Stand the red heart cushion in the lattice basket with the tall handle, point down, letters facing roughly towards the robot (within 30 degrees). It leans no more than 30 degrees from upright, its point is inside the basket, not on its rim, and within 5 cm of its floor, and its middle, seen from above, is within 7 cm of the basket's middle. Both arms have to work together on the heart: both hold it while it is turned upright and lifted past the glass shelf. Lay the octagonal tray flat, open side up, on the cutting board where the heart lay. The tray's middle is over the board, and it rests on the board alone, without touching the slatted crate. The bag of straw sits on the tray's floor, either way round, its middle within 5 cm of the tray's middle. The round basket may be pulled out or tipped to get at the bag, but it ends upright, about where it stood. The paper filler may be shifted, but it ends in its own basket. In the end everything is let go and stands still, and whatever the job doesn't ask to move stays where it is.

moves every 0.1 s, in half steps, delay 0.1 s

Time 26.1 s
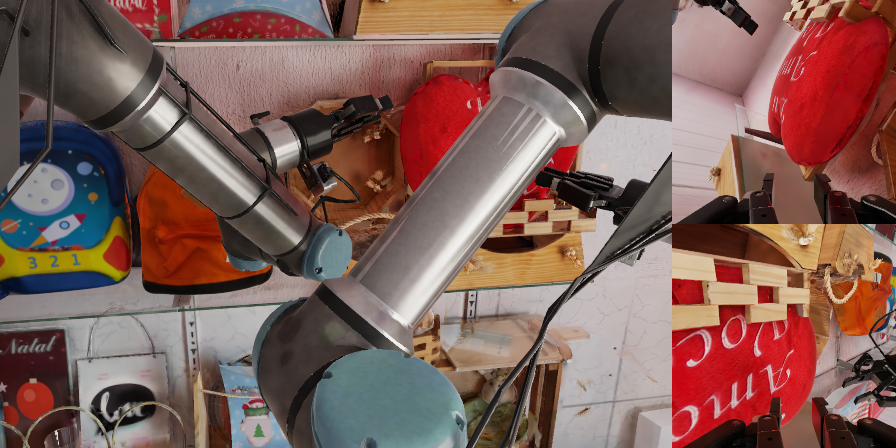C517 R585556474420484558441501419029 L521526482579478557461552576036

R409716463467490450500 L432500520455482464500
R403720486467490452500 L437502528453482462500
R396722506467490452500 L442502535451482462500
R392722517469490453500 L448504546450480460500
R391722523469490453500 L453506553450480460500
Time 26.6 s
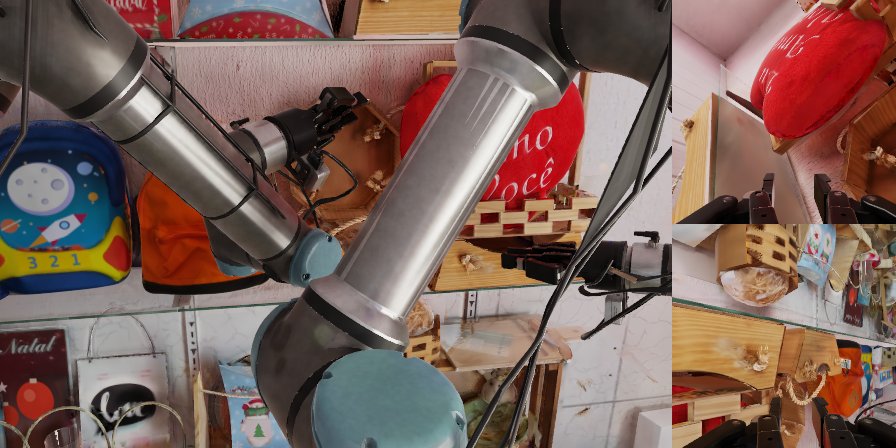C517 R569593469416517552447501415029 L510526486568479570468578554036

R391706535472490457500 L458508560448480459500
R389692545474492461500 L459508564448480459500
R389658563480494471500 L461508567448480459500
R386630577485496479500 L461506567448480459500
R387592585492498489500 L461506567450480460500
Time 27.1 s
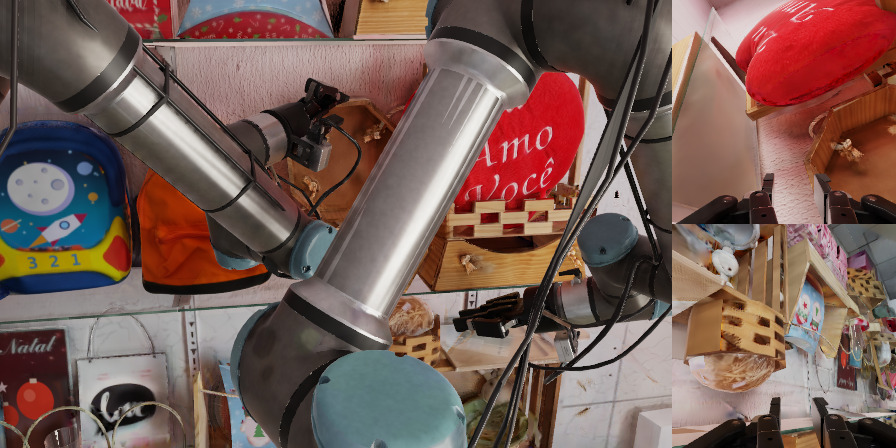C517 R553622475420540544452500413029 L504528495556487582482594528036

R388564589495498493500 L461506567450480460500
R396540579 L464506561455482464500
R404522570 L467504553459484467500
R423512550 L473504542468486475500
R439506537 L479502531477490482500
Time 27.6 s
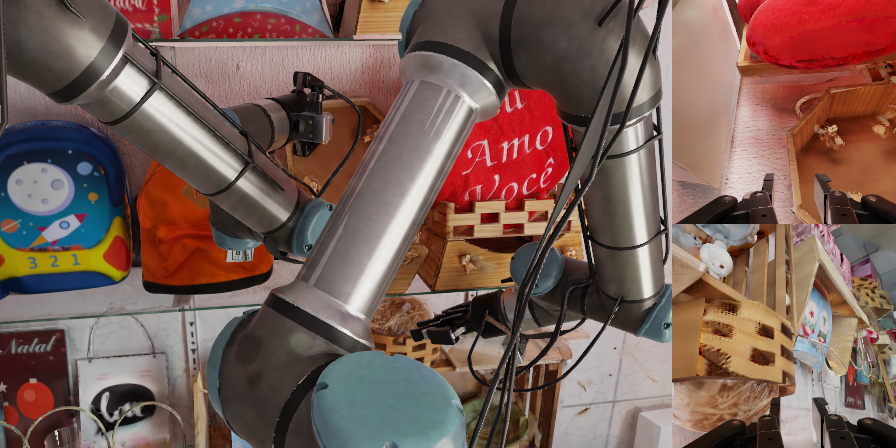C517 R538630488421544543452499412029 L499529504547498588499600503036

R460502522 L485502520485494490500
R476502512 L490500513491496494500
R487500506 L493500507494498497500
R493500503 L495498503
L498498502
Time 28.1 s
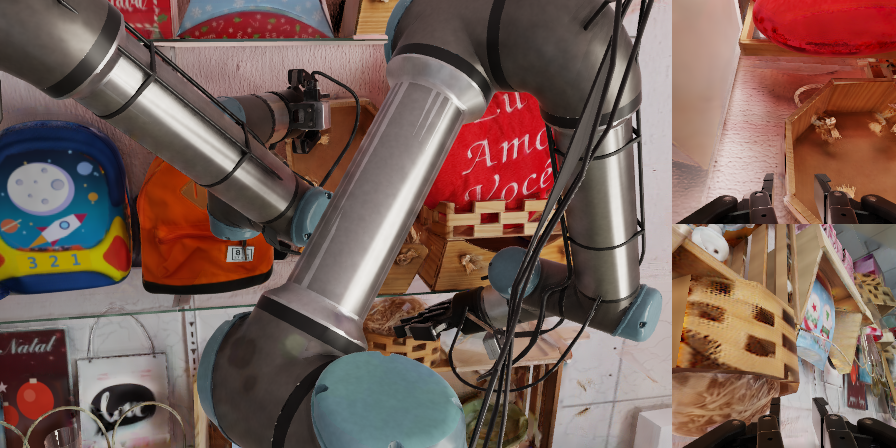C517 R533630490421544543452499412029 L498529507544502590504600496036

hold
hold
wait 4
R498504502 L503500507
R493506505 L504500511
R480512511 L514502529
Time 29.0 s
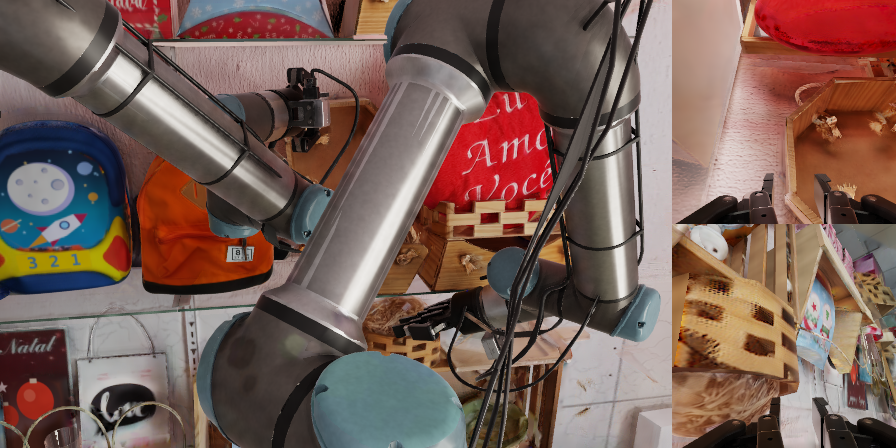C517 R532630490421544543452499412029 L498528507544502590504600496036

R469518515 L522506542
R458524522 L531508560
R449530526 L537506573
R447532528 L539506575
R445532528 L539506575
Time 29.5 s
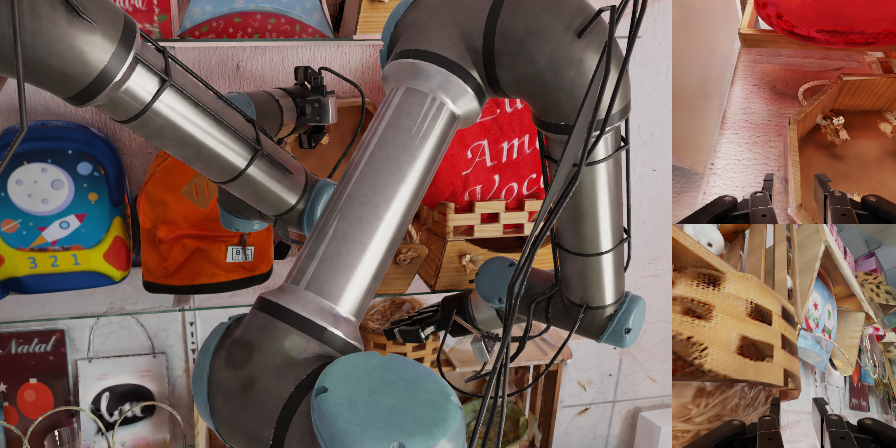C517 R527634493421544543452499412029 L501528515544501590504600496036

R456526523 L533508562
R465520517 L527508549
R476514512500500500471 L517508533500500500463
R485508508500500500471 L511506520500500500463
R491504505500500500471 L508506511500500500463
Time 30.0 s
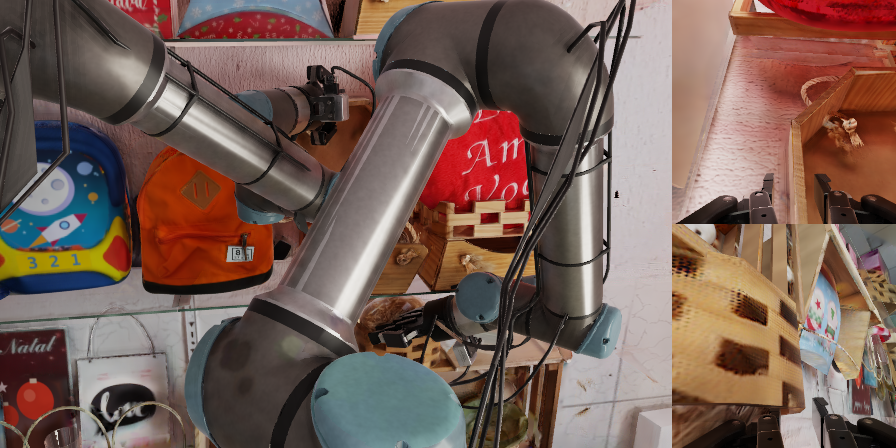C517 R521637496421544543452499412029 L505528523544501590505600496036

R496502501 L505506507
R498500502500500500484 L504506503500500500478
R500500500500500500488 L502504502500500500490
R500500500500500500488 L500504502500500500490
R500500500500500500488 L500504502500500500490
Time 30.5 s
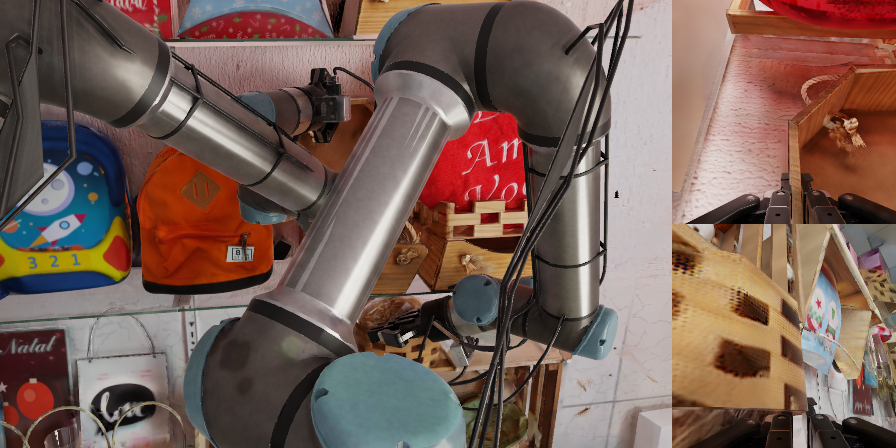C517 R521637497421544543452499412012 L506528523544501590505600496010

R501500496 L498502500500500498490
R501498494 L494500497503500496490
R502494478 L487492492504500488490
R504492464 L480484487507500481490
R510488435 L475478480510502473490
R516484411 L469472477513502468490
R525480382 L466468472514502464490
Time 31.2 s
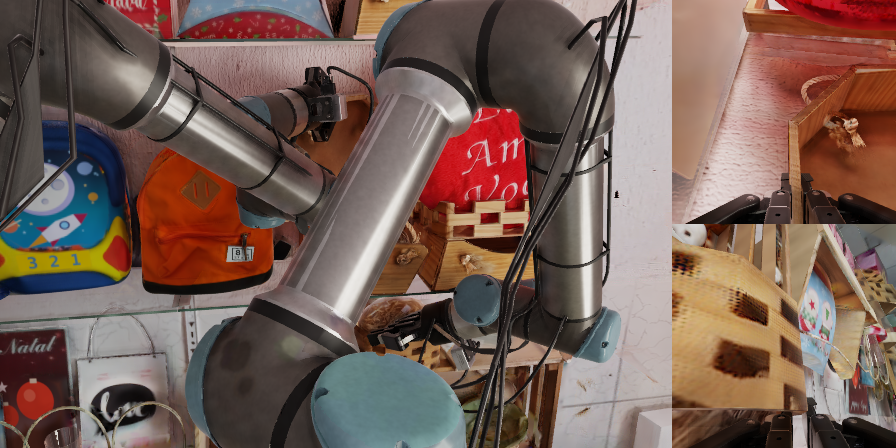C517 R521637491421544542452498412012 L503526522544494590513599500010

R533478359 L462466472514502462490
R549476336 L462466470514502462490
R561474319 L460466469514502462490
R574470305502502502490 L465470468514498464490
R583468297503504507490 L469474467511494467490
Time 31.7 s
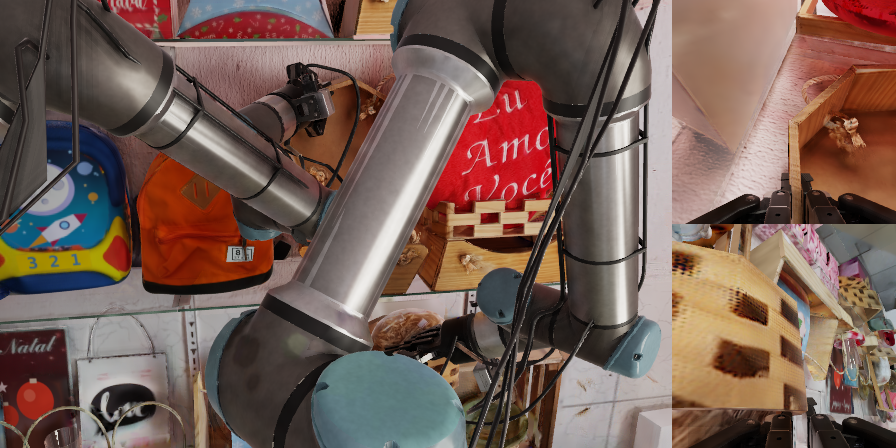C517 R527634471421544542452498412012 L498521518542480588531595507010

R582464304505512517490 L477482466508486475490
R578462314506518527490 L488490464503478480490
R570460331507528542490 L494496465500472486490
R563458346510536552490 L498500463498468489490
R554458365511538556490 L500500464495468491490
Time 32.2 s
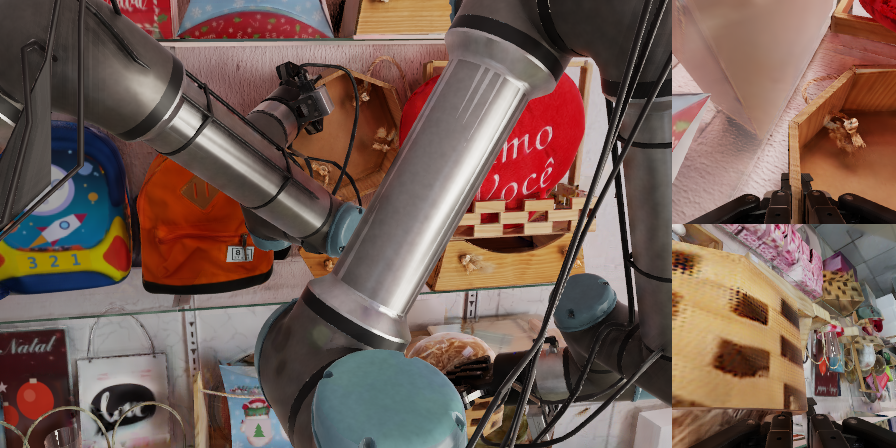C517 R539630442420535549447494416012 L495518513532472591542590513010

R546462380511538556490 L499500465495468493490
R535468406509532548490 L500500472497474495490
R528474427508526538490 L500500476496480497490
R517482454504518525490 L501498484498488498490
R511488471504510515490 L502498488498494498490
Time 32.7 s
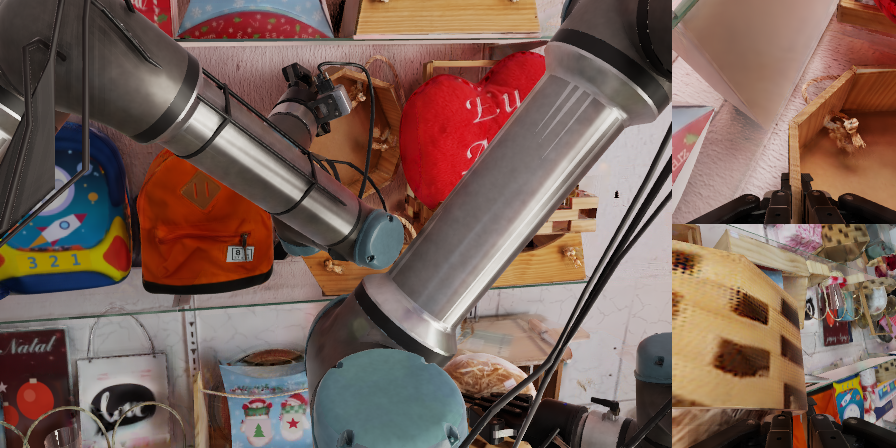C517 R546625424424510565435482426012 L495519509516473595542589518010

R506494485501506506490 L501496492
R503496492 L503496494
R503498496 L503496496
L503496496
L502496498
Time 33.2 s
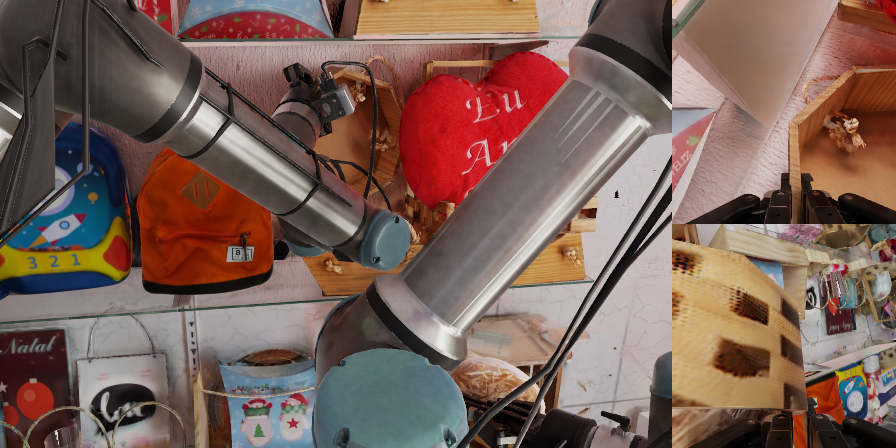C517 R546624423426507566434480428012 L495519508515474595543589518010

L500498498
hold
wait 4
R497498495501500504490 L496500497
R495498491503500507490 L493500495498498498490
R487494480504500513490 L484502487495496495490
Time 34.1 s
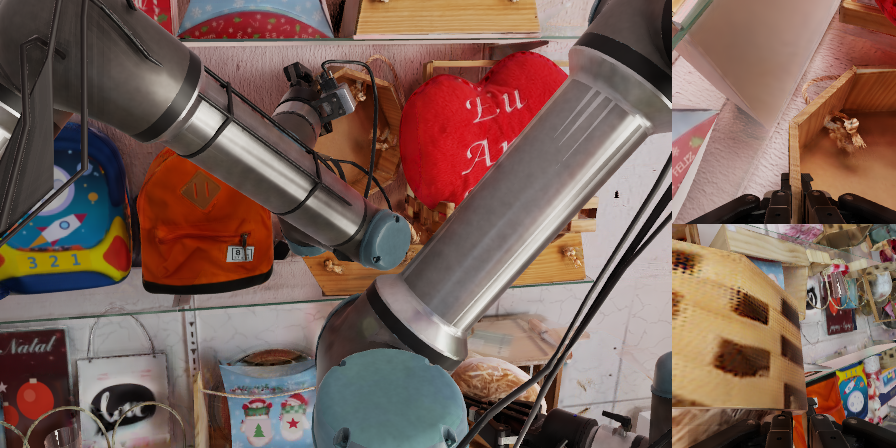C517 R546624422426507567434480428012 L495518508515474595543589518010

R483490469507500517490 L475502480493496491490
R475486455508500524490 L466504470490494486490
R470482445509500530490 L459504463486494484490
R463478441509500532490 L455504454485494481490
R461472439509498534490 L452502448482494483490
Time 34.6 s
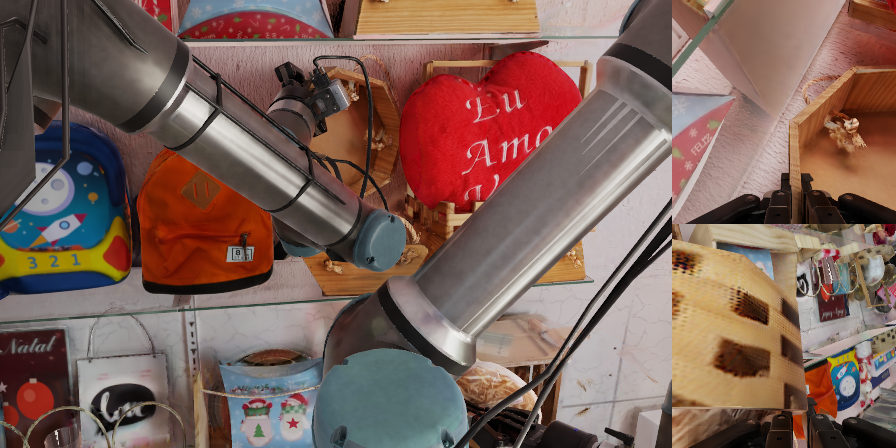C517 R543622416425497567436475427012 L490519504511477597548587515010

R458464445505494531490 L453498440482496483490
R456458448501490531490 L456494434480498485490
R452450456496486526490 L461490429482502489490
R451444462490482525490 L465488426481506491490
R446434471485476520490 L474492421482516497490
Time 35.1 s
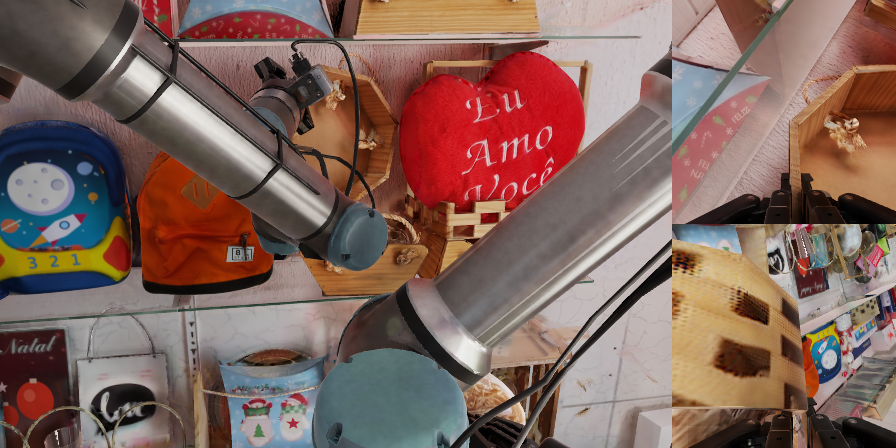C517 R537616408424485563444467424012 L483518494509486599554584507010

R443426479479472515490 L483496418486524502490
R435414490472466510490 L499504417491538509490
R430404497467460505490 L513510417494548515490
R420394507461456502490 L537520421498560522490
R413388514456454497490 L553528423501566529490
